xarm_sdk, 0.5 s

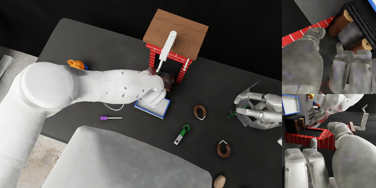R 438 -264 268, -26 90 -35, -72 6 69, 40, tips -49 -74 197, -47 -120 197, -22 -78 96, -3 -81 91, 17 -87 82. L 541 -23 97, 24 -65 -72, 41 74 -53, 39, tips -44 79 196, -43 126 196, -17 82 97, 2 84 90, 22 86 82. Camera 197 -12 875, 30 9 -95, 28 -96 0
right.set_servo_cartesian([437.8, -263.6, 268.5, 117.0, 39.4, -146.0])
right.set_gripper_position(356)
right.move_thumb(-49.1, -73.6, 197.4)
right.move_index(-46.6, -120.1, 196.8)
right.move_middle(-22.4, -77.5, 96.0)
right.move_ring(-3.2, -81.5, 91.0)
right.move_little(16.6, -86.7, 82.2)
left.set_servo_cartesian([541.4, -23.0, 96.7, -143.8, 26.3, 169.0])
left.set_gripper_position(347)
left.move_thumb(-44.3, 79.0, 195.8)
left.move_index(-43.0, 125.7, 195.6)
left.move_middle(-16.6, 81.8, 97.2)
left.move_ring(1.8, 83.6, 90.2)
left.move_little(22.1, 85.8, 82.1)

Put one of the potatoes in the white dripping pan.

right.set_servo_cartesian([429.9, -265.3, 261.8, 120.8, 38.6, -141.6])
right.set_gripper_position(374)
right.move_thumb(-49.0, -73.8, 197.4)
right.move_index(-46.5, -119.8, 196.7)
left.set_servo_cartesian([542.9, -19.2, 99.9, -143.9, 26.4, 169.1])
left.set_gripper_position(375)
left.move_thumb(-44.3, 79.1, 195.8)
